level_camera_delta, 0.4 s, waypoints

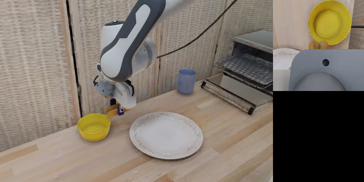R -68 464 690, -2 100 -1, -54 0 84, 45. Camera 566, 0 50 87, 100 -1 0

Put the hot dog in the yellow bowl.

R435512490501500497495
